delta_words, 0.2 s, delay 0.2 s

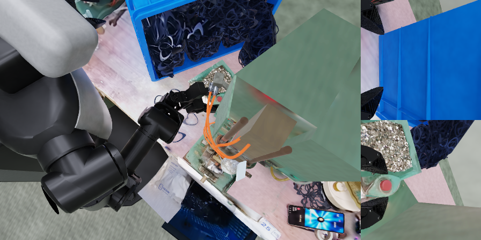R 159 958 326, 81 54 23, 25 3 -97, 43. L -288 804 624, 77 58 27, 34 0 -94, 92. Camera 1059, 0 97 24, 100 0 0

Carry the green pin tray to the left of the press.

R right 36 down 26 away 52 cw 4 close 43
